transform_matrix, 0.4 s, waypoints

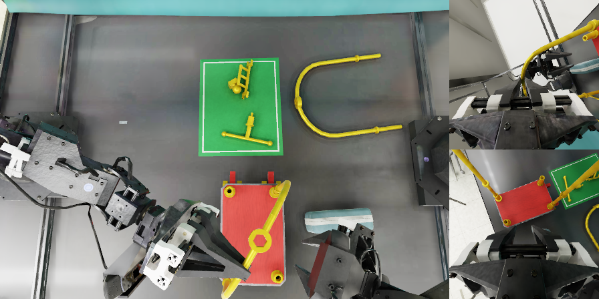R -188 -113 128, 22 54 -81, 94 -35 2, 35. L -193 0 283, -49 -87 0, 35 -20 -91, 7. Camera -134 3 680, 23 5 -97, 2 -100 -4
right matrix: 0.278 0.935 0.219 -0.188 0.761 -0.353 0.544 -0.113 0.586 0.016 -0.810 0.128; gripper: 0.035
left matrix: -0.797 0.353 -0.491 -0.193 0.449 -0.198 -0.871 0.000 -0.405 -0.914 0.000 0.283; gripper: 0.007

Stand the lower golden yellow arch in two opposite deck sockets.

right matrix: 0.279 0.935 0.217 -0.189 0.761 -0.353 0.544 -0.114 0.586 0.014 -0.810 0.128; gripper: 0.036
left matrix: -0.799 0.362 -0.479 -0.192 0.441 -0.187 -0.878 0.001 -0.407 -0.913 -0.011 0.272; gripper: 0.000
